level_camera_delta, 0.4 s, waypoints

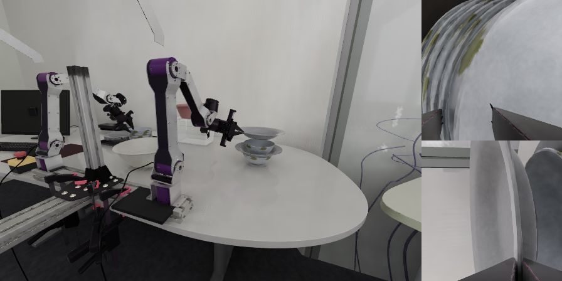R 144 174 776, 86 31 40, -27 95 -14, 3. L -513 225 1080, 27 82 50, 38 -57 73, 27. Camera 348, 0 27 96, 100 0 0

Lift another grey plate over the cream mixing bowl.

R500495501501500499497 L501498501499500500501
